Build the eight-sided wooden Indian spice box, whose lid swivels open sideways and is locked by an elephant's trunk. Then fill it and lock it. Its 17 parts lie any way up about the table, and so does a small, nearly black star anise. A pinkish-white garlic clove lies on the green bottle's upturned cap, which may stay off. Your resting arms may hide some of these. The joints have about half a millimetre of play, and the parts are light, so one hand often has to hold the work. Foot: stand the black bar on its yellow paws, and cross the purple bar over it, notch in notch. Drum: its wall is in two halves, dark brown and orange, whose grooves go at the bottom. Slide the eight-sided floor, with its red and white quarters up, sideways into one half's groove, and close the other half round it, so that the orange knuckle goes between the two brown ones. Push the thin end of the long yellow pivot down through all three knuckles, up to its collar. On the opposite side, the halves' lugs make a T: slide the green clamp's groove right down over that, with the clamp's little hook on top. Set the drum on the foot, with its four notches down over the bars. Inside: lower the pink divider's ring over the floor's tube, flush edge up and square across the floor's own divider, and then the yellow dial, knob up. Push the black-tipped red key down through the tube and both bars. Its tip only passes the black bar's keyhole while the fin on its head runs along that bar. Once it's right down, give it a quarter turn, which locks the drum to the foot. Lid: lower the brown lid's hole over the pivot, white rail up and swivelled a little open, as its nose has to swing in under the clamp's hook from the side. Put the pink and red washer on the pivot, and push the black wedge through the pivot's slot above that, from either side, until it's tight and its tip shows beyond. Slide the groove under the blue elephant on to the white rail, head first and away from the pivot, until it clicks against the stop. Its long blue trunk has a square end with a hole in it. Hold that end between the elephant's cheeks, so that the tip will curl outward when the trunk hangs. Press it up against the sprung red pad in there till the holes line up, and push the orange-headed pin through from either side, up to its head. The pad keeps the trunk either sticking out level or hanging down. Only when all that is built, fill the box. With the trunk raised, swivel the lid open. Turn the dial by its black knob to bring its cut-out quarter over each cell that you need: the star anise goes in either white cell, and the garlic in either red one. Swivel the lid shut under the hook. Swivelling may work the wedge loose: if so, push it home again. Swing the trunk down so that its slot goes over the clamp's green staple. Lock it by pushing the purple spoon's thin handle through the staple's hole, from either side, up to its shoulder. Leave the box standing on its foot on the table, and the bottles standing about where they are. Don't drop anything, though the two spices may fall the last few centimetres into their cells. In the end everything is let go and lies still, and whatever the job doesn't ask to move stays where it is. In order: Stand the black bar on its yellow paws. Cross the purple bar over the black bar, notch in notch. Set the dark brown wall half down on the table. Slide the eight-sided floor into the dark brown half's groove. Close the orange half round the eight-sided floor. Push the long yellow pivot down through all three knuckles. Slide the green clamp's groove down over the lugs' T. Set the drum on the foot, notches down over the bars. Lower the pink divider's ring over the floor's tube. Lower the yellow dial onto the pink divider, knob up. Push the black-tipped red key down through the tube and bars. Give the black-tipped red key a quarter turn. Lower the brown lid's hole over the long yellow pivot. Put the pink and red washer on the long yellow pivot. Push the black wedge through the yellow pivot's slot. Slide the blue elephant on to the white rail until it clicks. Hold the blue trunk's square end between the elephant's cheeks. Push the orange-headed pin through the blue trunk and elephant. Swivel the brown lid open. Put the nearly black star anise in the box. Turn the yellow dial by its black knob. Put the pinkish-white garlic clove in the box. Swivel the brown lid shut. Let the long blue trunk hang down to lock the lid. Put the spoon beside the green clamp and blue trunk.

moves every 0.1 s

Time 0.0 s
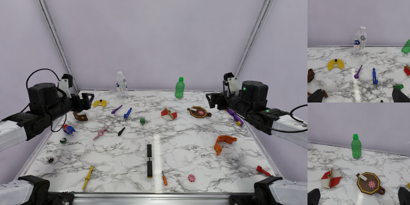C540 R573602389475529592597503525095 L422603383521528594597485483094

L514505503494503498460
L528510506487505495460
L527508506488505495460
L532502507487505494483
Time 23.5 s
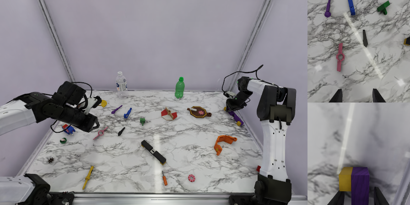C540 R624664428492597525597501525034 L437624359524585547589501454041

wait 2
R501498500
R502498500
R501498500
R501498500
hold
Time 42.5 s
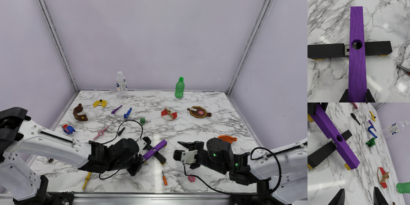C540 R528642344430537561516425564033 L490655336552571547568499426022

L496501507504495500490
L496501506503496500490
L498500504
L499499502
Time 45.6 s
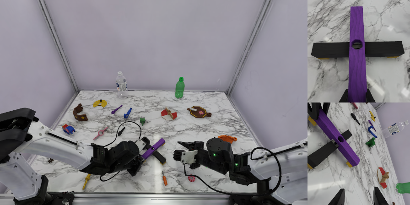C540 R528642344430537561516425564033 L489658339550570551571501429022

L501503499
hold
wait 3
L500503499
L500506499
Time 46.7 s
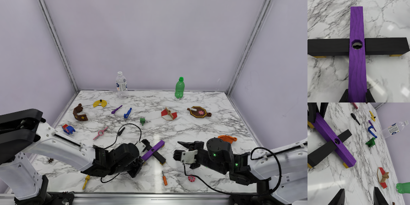C540 R528642344430537561516425564033 L489661338550570551571501429022

L501504500
L501504500
L500504500
L499504500
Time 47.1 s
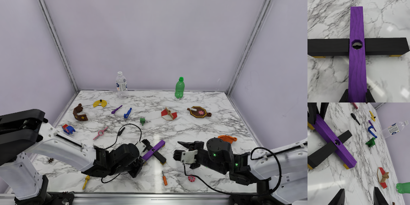C540 R528642344430537561516425564033 L490661339551569551571500429022

L498504499
L498504499
L498504499
L498504499
L498504499
L498504499
L497504499
L497504499
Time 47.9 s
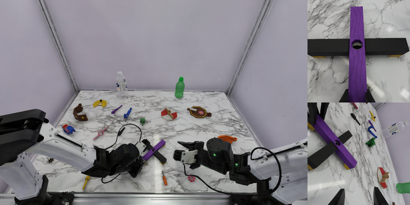C540 R528642344430537561516425564033 L490661339551569552571500429022

L497504499
L497503499
L497503499
L498505499
L499506500
L499506500
L499506500
L498506499499500503490
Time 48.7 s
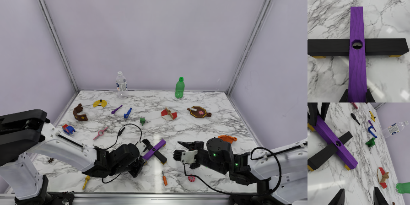C540 R528642344430537561516425564033 L491661339552568552571500429022

L497506498499501504490
L497506498499500504490
L497506499499500504490
L497506499499500504490
L496506499499500504490
L496506499499500503490
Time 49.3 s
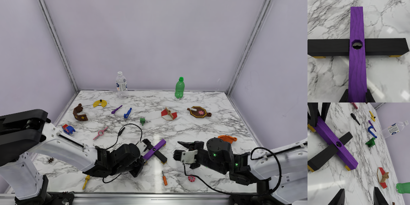C540 R528642344430537561516425564033 L491661339552568552571500430022

L496506498499501503490
L496505499499500503490
L496505498499501503490
L497505498
L496505498
L497505498
L497506498
L498507499498500503490
L498507500498500503490
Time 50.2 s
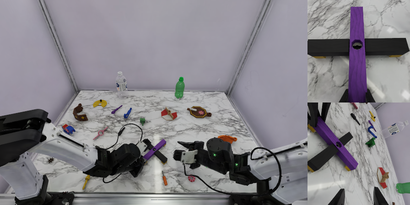C540 R528642344430537561516425564033 L491661339551568552571501429022

L498508501498499502490
L497508500498500502490
L496508500498500502490
L495508500498500502490
L495508499498500502490
L495508499498500502490
L495508499498500502490
L495508500498500502490
L495508499498500502490
L495508499498500502490
L495508499498500502490
L495508499498500502490
L495508499498500502490
L495508499498500502490
L496506500
L497504499
L498502499499500501490
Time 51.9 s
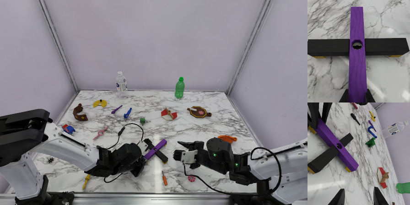C540 R528642344430537561516425564033 L492661340551568553571501429022

L499500498500501500490
L499498499499500501490
L498496501498500502490
L498496501498500502490
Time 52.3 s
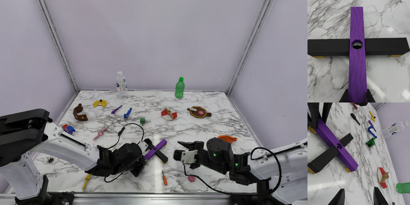C540 R528642344430537561516425564033 L492661340550569552571502429022

L499496501
L498496501
L499496501
L499496501
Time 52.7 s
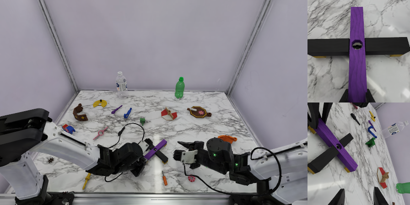C540 R528642344430537561516425564033 L492661340550570552571502429022

L499496501
L499496500
L499496500
L499496501
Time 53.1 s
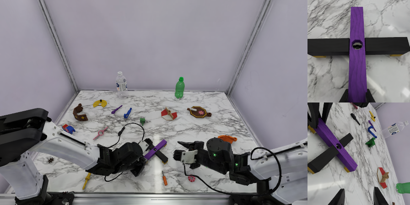C540 R528642344430537561516425564033 L492661340549570551571502429022

L499497501
L500497501
L500497501
L501497501
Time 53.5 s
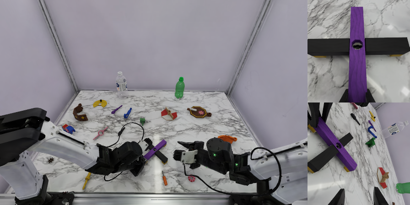C540 R528642344430537561516425564033 L491661340549571551571501429022

L501498501
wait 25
L501500500
L502501499
L502503498
L502505498
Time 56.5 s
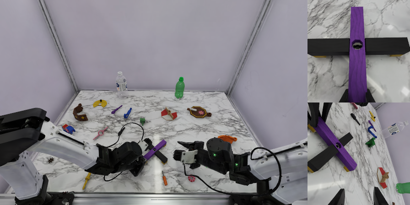C540 R528642344430537561516425564033 L491661340550570551571501429022

L501507498500501499490
L500508498
L500508498
L500508497
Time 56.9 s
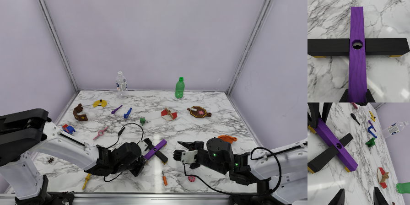C540 R528642344430537561516425564033 L492661340551569551571500429022

L499508497
L498508497
L498508497
L498508496
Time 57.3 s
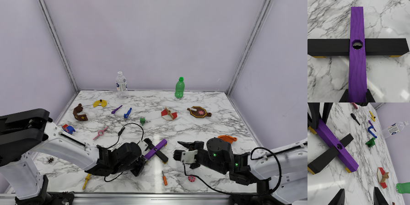C540 R528642344430537561516425564033 L492661340552568552571500429022

L497508496499501503490
L497508496499501503490
L496508497499501503490
L495507498499500503490
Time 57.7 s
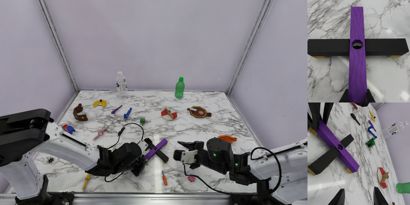C540 R528642344430537561516425564033 L493661340552567552571500429022

L494507498499500504490
L494507497499500504490
L494507498499500504490
L495508498498500504490
L497508499498500504490
L498507501498500503490
L499507502498500504490
L499507501498500503490
L499507500498500503490
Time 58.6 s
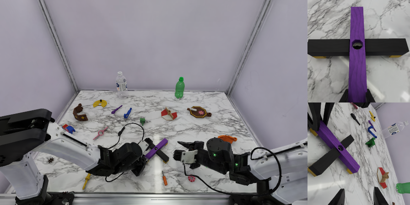C540 R528642344430537561516425564033 L493661341552567553571500429022

L498507499498500503490
L498507499498500503490
L498507499498500503490
L498507499498500503490
L498507499498500503490
L498507499498500503490
L498507499498500503490
L498507499498501503490
L498507499497501503490
L498507499497500503490
L498507499497500503490
L499504499498500502490
L499502500499500501490
L499502500499500501520
L499502500499500501520
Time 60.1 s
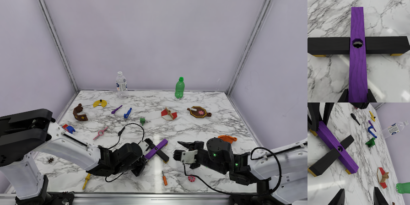C540 R528642344430537561516425564033 L492663340550569552571502429032

L500501500499500501516
L500500500500500500500
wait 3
L498496496
L496492492
L492485489
L489477488
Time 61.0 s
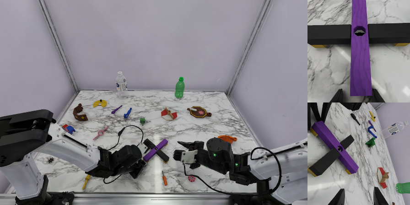C540 R528642344430537561516425564033 L489665338548572551570503429040

L490462492
L496447499501498497500
L499437522501493495500
L502431541502489495500
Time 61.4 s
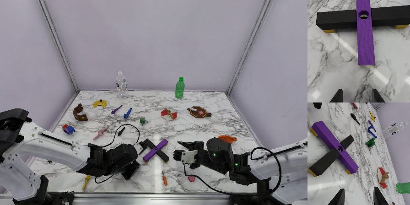C540 R528642344430537561516425564033 L483660335541577548569507428040

L508440541502490492500
L502453544502489494500
L498463541502491495500
L498462548502489495500
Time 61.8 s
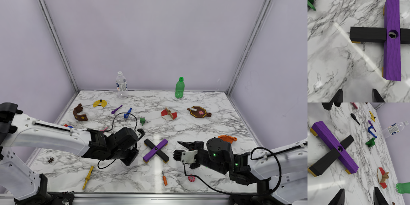C540 R528642344430537561516425564033 L479653347531581550578508438040

L505461542504492492500
L503465542504492493483
L499468542503492494483
L496467552503490494489
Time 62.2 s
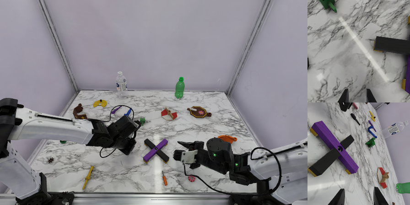C540 R528642344430537561516425564033 L474652356524583550583509445024

L501466544505492493500
L499467543505493493500
L496468542505493493500
L491467551504491494500
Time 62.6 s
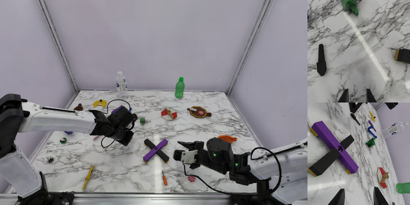C540 R528642344430537561516425564033 L468651365517586548587510453024

L496467545506492493500
L494468543506493493500
L491469542506493494500
L484469549505491494500
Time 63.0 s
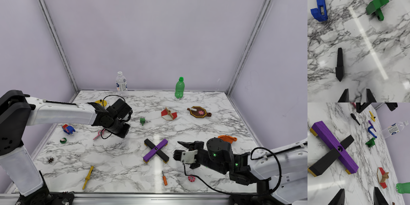C540 R528642344430537561516425564033 L462651373511588546591510460024

L491468544507492494500
L489468543506493494500
L487469541506493494500
L479469548505491494500
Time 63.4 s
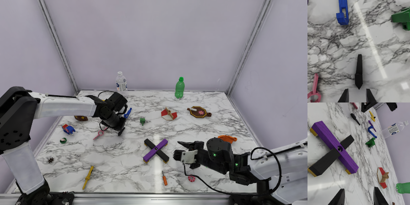C540 R528642344430537561516425564033 L455651381506590544594510468024

L484469542507492494500
L483470540507493495500
L482470538507493495500
L475470544506492495500
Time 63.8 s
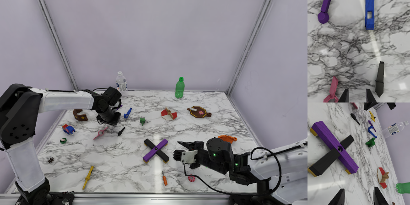C540 R528642344430537561516425564033 L446651388501591540597510476024

L481470540507493495500
L478470538507493495500
L477471536507493495500
L470471540507491495500
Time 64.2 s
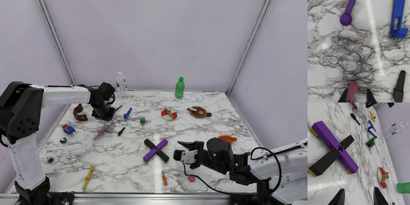C540 R528642344430537561516425564033 L437650393497593536598509484024

L476471537508493496500
L475472535508493496500
L473471533507494496500
L466471537507492496500
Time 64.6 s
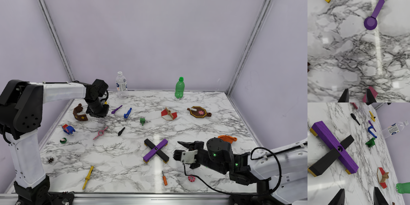C540 R528642344430537561516425564033 L427651398495594532599508492024

L472471534508493496500
L470472531508493497500
L470473529507493497500
L462472532507492496500
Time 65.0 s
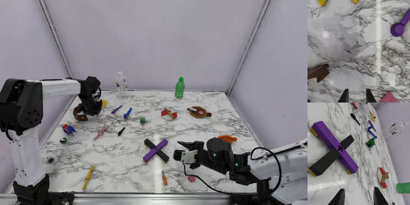C540 R528642344430537561516425564033 L417650401493596528600507500024

L469473531509493497500
L467474527508493497500
L466474525508493497500
L459473528507492497500
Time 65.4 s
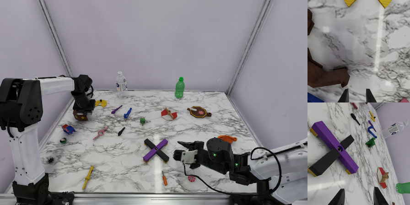C540 R528642344430537561516425564033 L407651403492597524600506508024

L465473527509493498500
L464473524508493498500
L467474521508494498500
L465474522508494498500
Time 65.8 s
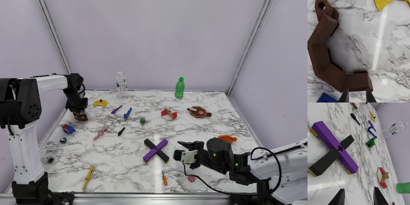C540 R528642344430537561516425564033 L396651405492598520599505516024

L464474522509494498500
L474474520509496499500
L481476521510497499500
L484478522510498500500
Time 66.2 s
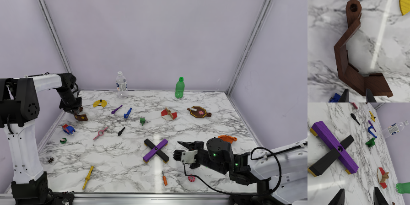C540 R528642344430537561516425564033 L389651404492598517598504521024

L483479522511498500500
L481479522511497500500
L482478522511497500500
L483478523512497500500
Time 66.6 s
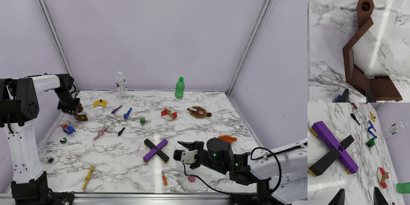C540 R528642344430537561516425564033 L386653404493599516597503523024

L484478524512498501500
L482479524511498501500
L483479524511498502500
L484479523511498502500
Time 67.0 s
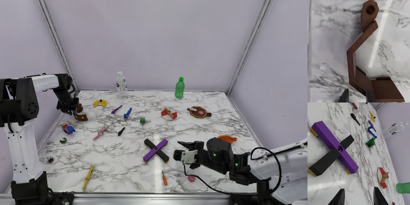C540 R528642344430537561516425564033 L385653405495599516597502524024

L486479522511498502500
L486479522511498502500
L486479522511498502500
L487479522511498503500
L488480520511499503500
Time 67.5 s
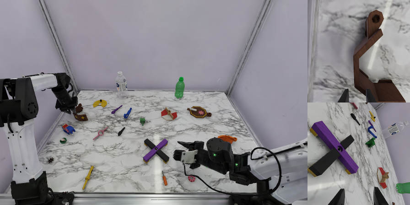C540 R528642344430537561516425564033 L383651407494598519597501525024

L494483516509500502500
L498487510506500502500
L499489506504500501500
L500491503503500501500
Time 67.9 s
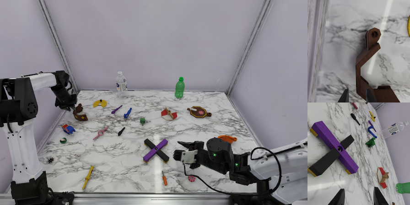C540 R528642344430537561516425564033 L382650410493597524597501525024

L500493501
L500493499
L501494499
L501495498
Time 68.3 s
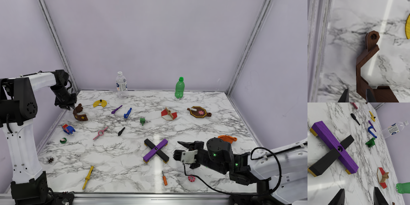C540 R528642344430537561516425564033 L382648411493596525597501525024

L501498498
L501501498
L501504498
L501504498
L501504498
L501504498
L501504498
L501504498
L501504498
L501512500
L501519501
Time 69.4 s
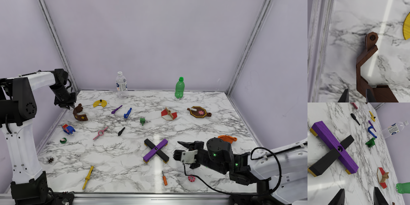C540 R528642344430537561516425564033 L382647411492596526597501525024

L501524503
L501526503
L501526505
L501526504
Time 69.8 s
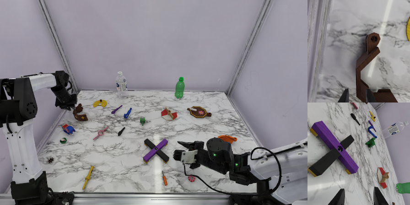C540 R528642344430537561516425564033 L382650411492596527597501525024

L500524504
L501524503
L501523503
L501524502
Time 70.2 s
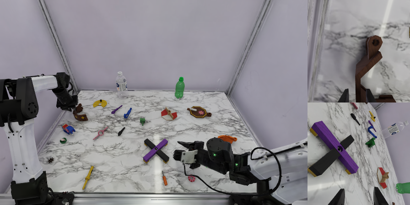C540 R528642344430537561516425564033 L381653412492596527597501525024

L501522502
L501520501
L501517500
L501515499
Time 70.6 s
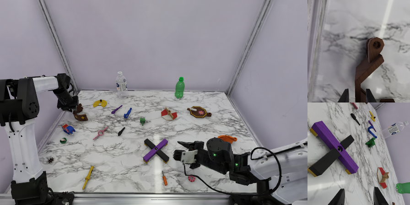C540 R528642344430537561516425564033 L381654413492596527597501525024

L501515499
L501515499497500499500
L501514499
L501509499
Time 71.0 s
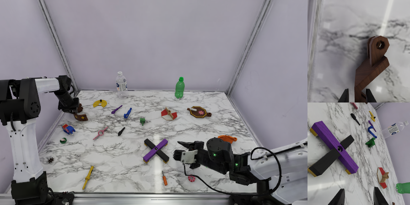C540 R528642344430537561516425564033 L381658413493597525597501525024

L501502500
L501498501
L501498500
L501498500
L500498500
L500498500
L500498500
L500498500
L500498500
L500498500
L500498500500500500476
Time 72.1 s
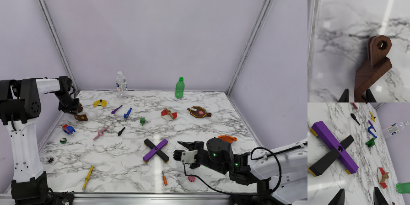C540 R528642344430537561516425564033 L381659413493597524597501525018

L500498500500500500476
L500498500500500500489
L501498500500500500494
L501498500500500500494
L500498500500500500494
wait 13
